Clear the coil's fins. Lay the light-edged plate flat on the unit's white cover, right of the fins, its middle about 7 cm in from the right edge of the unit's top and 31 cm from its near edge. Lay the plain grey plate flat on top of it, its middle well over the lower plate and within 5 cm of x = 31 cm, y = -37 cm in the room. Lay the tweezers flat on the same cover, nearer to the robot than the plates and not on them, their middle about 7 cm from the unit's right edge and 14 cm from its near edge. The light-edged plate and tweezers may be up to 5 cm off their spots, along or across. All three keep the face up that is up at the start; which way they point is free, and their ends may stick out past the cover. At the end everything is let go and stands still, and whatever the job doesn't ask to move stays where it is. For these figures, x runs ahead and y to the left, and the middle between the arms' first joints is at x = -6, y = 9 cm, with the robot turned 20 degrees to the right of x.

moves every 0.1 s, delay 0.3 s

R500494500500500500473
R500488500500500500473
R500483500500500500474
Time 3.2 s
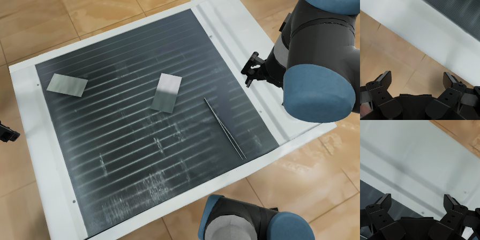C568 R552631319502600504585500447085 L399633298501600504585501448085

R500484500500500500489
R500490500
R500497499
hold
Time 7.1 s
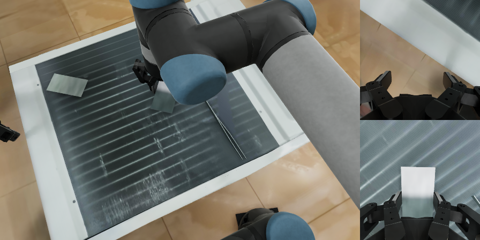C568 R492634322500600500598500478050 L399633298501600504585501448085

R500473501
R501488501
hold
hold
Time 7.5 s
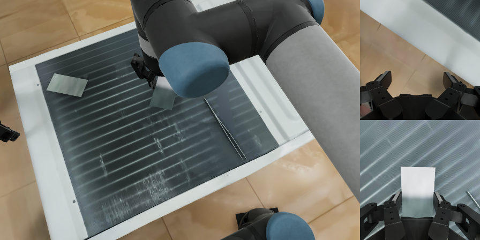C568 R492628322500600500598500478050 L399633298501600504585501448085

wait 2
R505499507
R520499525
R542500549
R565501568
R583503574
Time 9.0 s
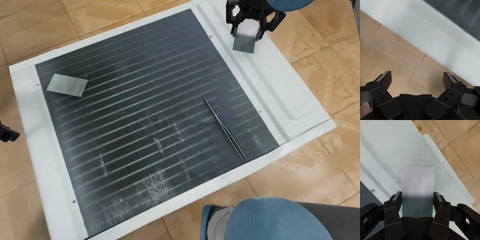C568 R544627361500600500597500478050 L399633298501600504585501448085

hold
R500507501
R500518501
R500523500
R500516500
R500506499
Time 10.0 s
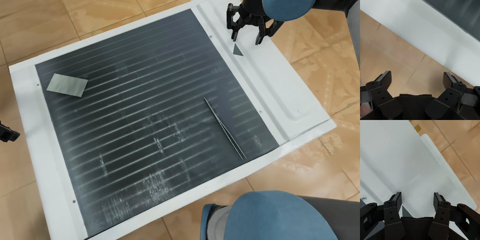C568 R545633362500600500598500478050 L399633298501600504585501448085

R500501500499500500505
R500500500500500500505
hold
R500478500
R500459500
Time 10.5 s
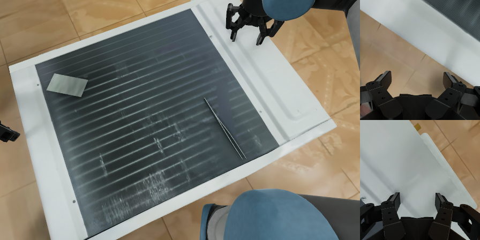C568 R545634362500600500598500478057 L399633298501600504585501448085

R500465500
R500485500
hold
hold
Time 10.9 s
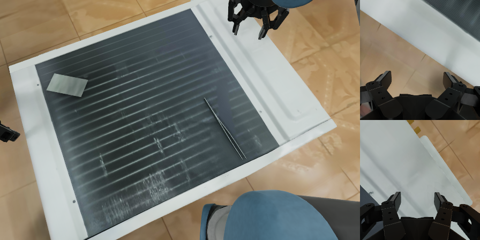C568 R545625362500600500598500478055 L399633298501600504585501448085

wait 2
R493498501500497500500
R472497504500488500500
R443496507500476500500
R412495507500464500500
R387495500500455500500
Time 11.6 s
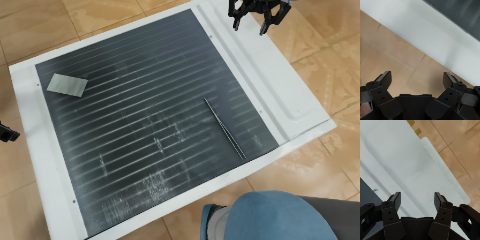C568 R545623362500600500598500478055 L399633298501600504585501448085

R367497488500449500500
R356499473499445499500
R353501457499444499500
R358503442499445499500
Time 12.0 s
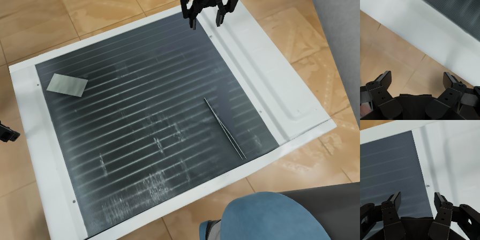C568 R510621363500600500596500526055 L399633298501600504585501448085

R372504432500450500500
R393505431500457500500
R419505440500467500500
R450505460499479500500
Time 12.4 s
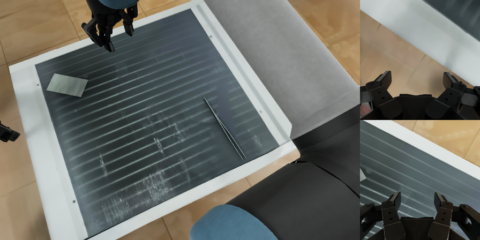C568 R458621346500600500557500582055 L399633298501600504585501448085

R478504482499491500500
R494503496
R499502500
R499502500
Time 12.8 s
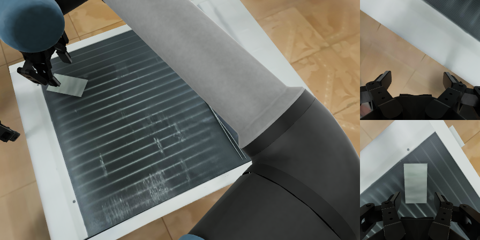C568 R432621328500600500522500597055 L399633298501600504585501448085

R499502500
R499502500
hold
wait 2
R498513500
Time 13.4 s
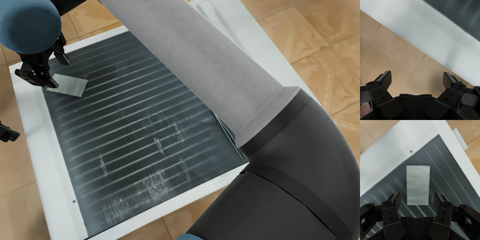C568 R430622327500600500521500598055 L399633298501600504585501448085

R496536501
R496545501
R498530500
R499510500
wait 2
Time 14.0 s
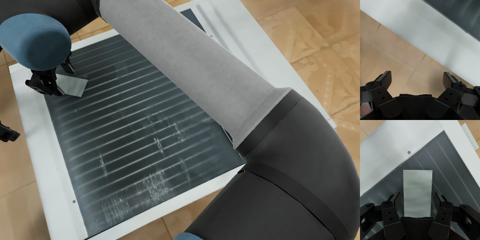C568 R429633327500600500520500598055 L399633298501600504585501448085

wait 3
R501500500
R501500500500500500475
R500500500500500500475
R500500500500500500476
R501498500500499500484
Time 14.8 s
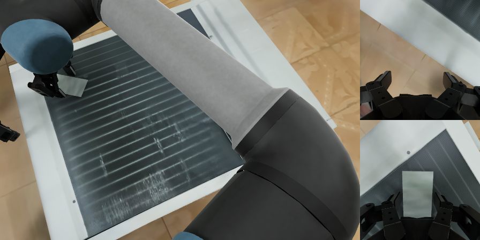C568 R429634327500600500521500598055 L399633298501600504585501448085

R501499500500500500484
R501498501500500500484
R500483500
R500468501
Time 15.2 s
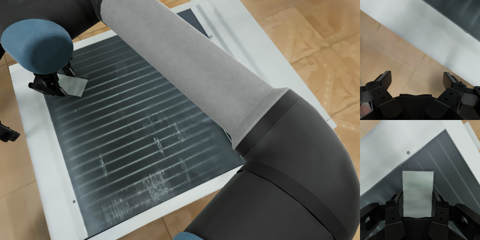C568 R429634327500600500520500598046 L399633298501600504585501448085

R500473501
R501489501
hold
hold
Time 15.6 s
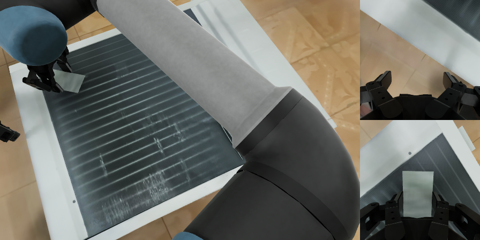C568 R429627327500600500520500598046 L399633298501600504585501448085

R501498501
R501498501
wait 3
R507498507
R527497523500503500490
R557496545500507500490
R589496562500512500490
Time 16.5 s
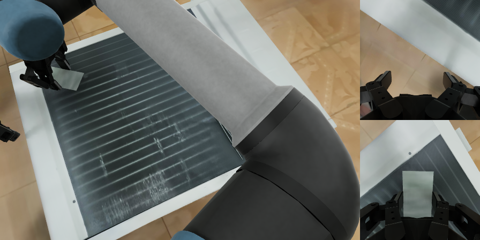C568 R430626327500600500520500598046 L399633298501600504585501448085

R615496569500514500490
R634497565500516500490
R645499554501517500490
R648501537501517500490
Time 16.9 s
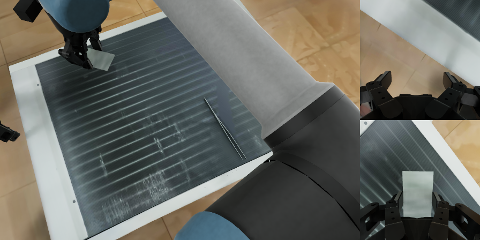C568 R452625345500600499530501595046 L399633298501600504585501448085

R642503521500517500490
R629504506500515500490
R607505497500513500490
R581505491500510500490
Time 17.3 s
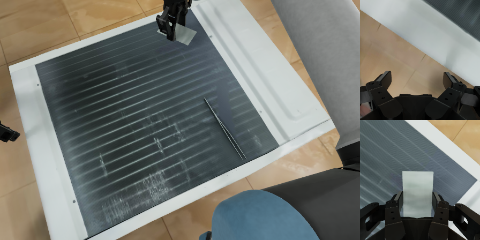C568 R505625363500600500550500587046 L399633298501600504585501448085

R549503493500507500490
R521502496500503500490
R505501499
hold
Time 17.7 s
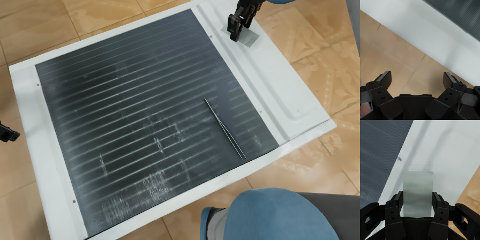C568 R540627363500600500562501578046 L399633298501600504585501448085

hold
hold
R500507499
R500518500
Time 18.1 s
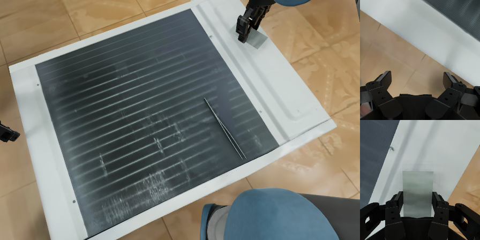C568 R545627362500600500564501577046 L399633298501600504585501448085

R500522500
R500514500
R500505500
hold
hold
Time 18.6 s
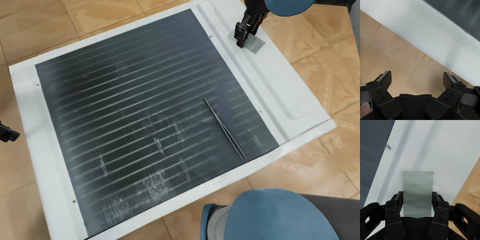C568 R545632362500600500564500577046 L399633298501600504585501448085

hold
R500501500500500500514
R500501500500500500509
R500500500500500500509
hold
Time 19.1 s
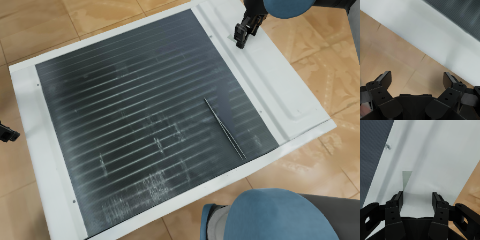C568 R545633362500600500564500577046 L399633298501600504585501448085

R500479500
R500459500
R500464500
R500485500
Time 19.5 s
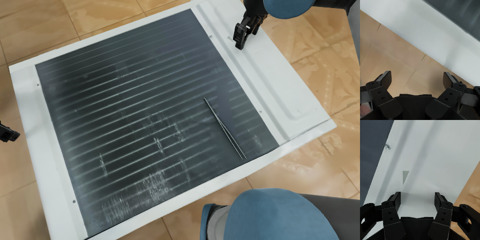C568 R545632362500600500564501577055 L399633298501600504585501448085

hold
hold
R496497491500501500500
R485492468500505500500
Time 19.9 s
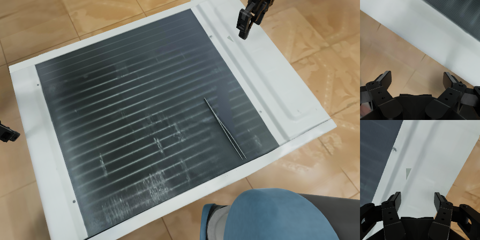C568 R545623362500600500564501577055 L399633298501600504585501448085

R473487436500511500500
R465486407501515500500
R464490391501518500500
R468498387500518500500
R475506395500517500500
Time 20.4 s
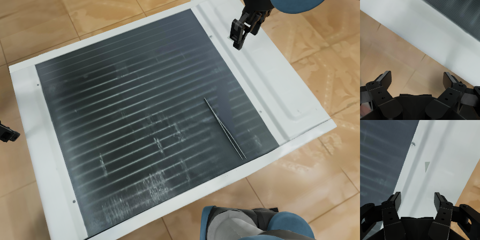C568 R539620348500600499570501571055 L399633298501600504585501448085

R484511414500514500500
R491509445501509500500
R496504475500504500500
R499501493
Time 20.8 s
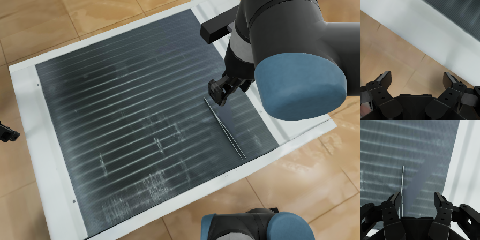C568 R529620309500600500584500554055 L399633298501600504585501448085

hold
hold
hold
hold
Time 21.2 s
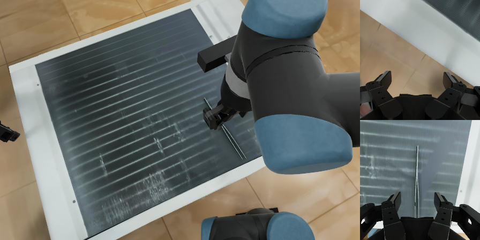C568 R527622299500600500587500549055 L399633298501600504585501448085

R499511501
R497532502
R496540502
R497525501
R499507500
hold
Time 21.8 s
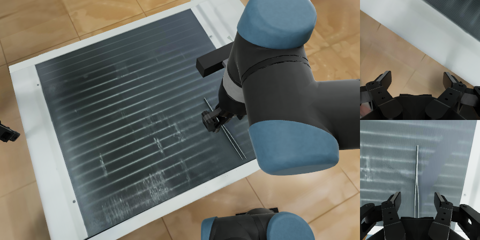C568 R527629299500600500587500549055 L399633298501600504585501448085

hold
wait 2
R500500500500499500460
R500500500500499500460
R500500500500499500460
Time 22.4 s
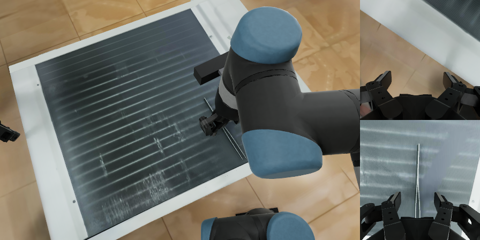C568 R526633299500600500587500549055 L399633298501600504585501448085

R500500500500500500461
R500500500500500500475
R500500500500500500487
R500500500500500500491
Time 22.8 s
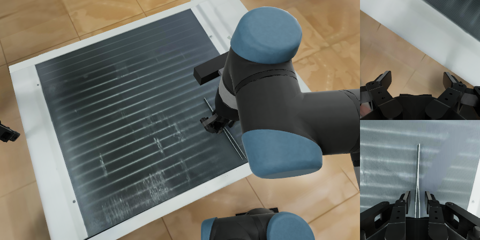C568 R526633299500600500587500550019 L399633298501600504585501448085

R500500500500500500492
R500500500500500500492
hold
R500485500
R500470500
R500474501
R500489501
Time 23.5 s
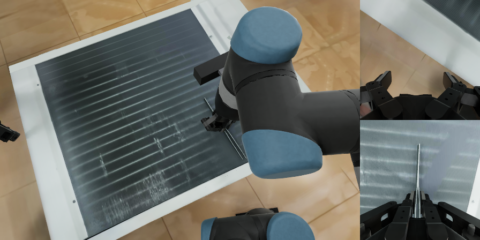C568 R526632299500600500587500550009 L399633298501600504585501448085

hold
hold
hold
R505500507
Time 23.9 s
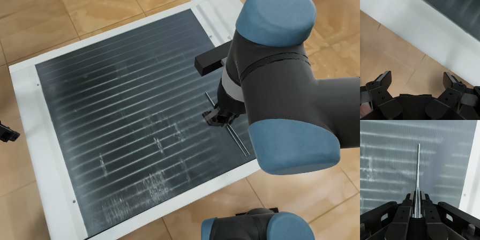C568 R526625299500600500587500550009 L399633298501600504585501448085

R521500525
R544500545
R565501557
R577502555
R574503545
R554502528
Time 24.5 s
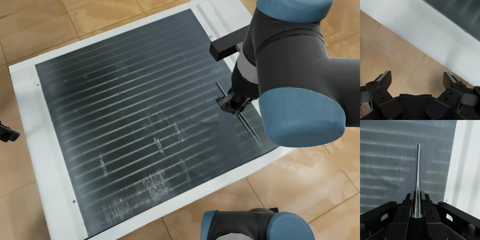C568 R536625310500600500587500550008 L399633298501600504585501448085

R526501512
R508500503
hold
hold
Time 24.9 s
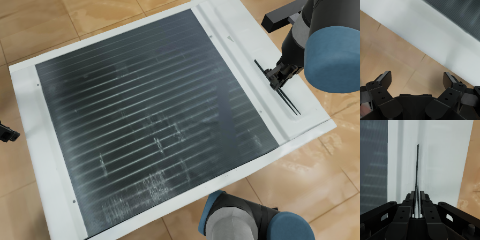C568 R558626324500600500587501550008 L399633298501600504585501448085

hold
R501506501
R500517501
R500522500
R500515499
R500505499
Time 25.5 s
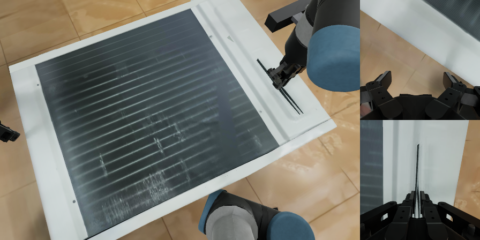C568 R560628325500600500587500550008 L399633298501600504585501448085

hold
hold
hold
R500500500500500500540
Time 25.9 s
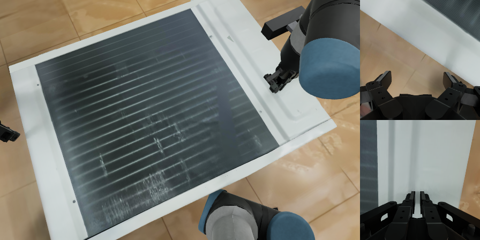C568 R560632325500600500587500550008 L399633298501600504585501448085

R500499500500500500540
R500499500500500500540
R500498500500500500540
R500481500500500500540
R500464500500500500540
